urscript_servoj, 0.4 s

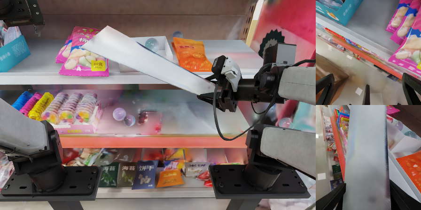R joints -15 40 14 -18 -63 -70, 206 -141 315, 55 77 -31, 80 -38 46, 54. L joints 20 57 75 -71 -6 -8, 215 338 465, 53 30 -79, 50 -87 0, 98. Camera -249 2 598, 80 -2 -60, -1 -100 1
servoj([-0.2634, 0.6925, 0.2427, -0.3104, -1.0994, -1.2140]) # right
rq_move(114) # right
servoj([0.3560, 0.9930, 1.3096, -1.2366, -0.1008, -0.1325]) # left
rq_move(2) # left

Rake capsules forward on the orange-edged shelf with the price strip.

servoj([-0.4048, 0.6389, 0.4021, -0.4073, -1.0113, -0.8906]) # right
rq_move(218) # right
rq_move(1) # left
